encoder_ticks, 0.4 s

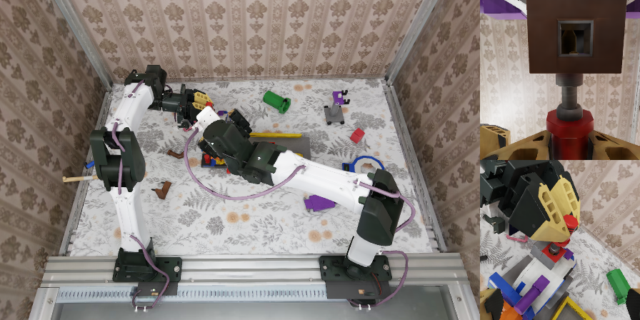R joints 62 98 87 -20 37 -8, 321 76 280, 86 31 -41, 48 -76 43, 79. L joints -3 124 113 -72 80 -97, 420 114 240, -6 -98 -17, 100 -6 -1, 19. Camera -158 1 948, 49 3 -87, 0 -100 -3
2750,3166,3038,1825,2475,1952,79,2016,3457,3329,1229,2961,944,19

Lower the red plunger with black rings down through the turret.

2750,3166,3038,1825,2475,1952,80,2016,3456,3310,1254,2960,940,0
